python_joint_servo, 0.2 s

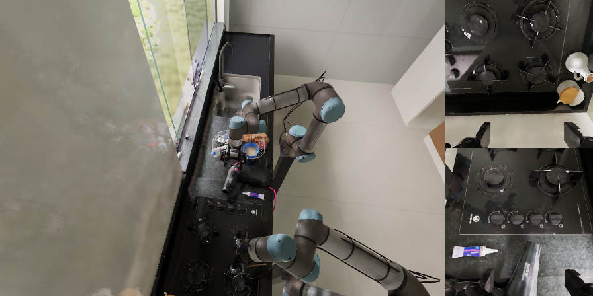R joints 107 -90 107 -112 -71 109, 414 -43 501, 0 34 -94, 100 -1 -1, 88. L joints 72 -127 112 -104 -82 -15, 372 455 682, 49 -2 -87, 3 100 -1, 88. Camera 383 614 1640, 8 -57 -82, -99 -14 0
right.servo_j([1.866, -1.573, 1.861, -1.963, -1.236, 1.901])
right.gripper.move(0.088)
left.servo_j([1.249, -2.217, 1.958, -1.807, -1.436, -0.257])
left.gripper.move(0.088)

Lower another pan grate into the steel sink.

right.servo_j([2.071, -1.305, 1.648, -2.089, -1.265, 2.115])
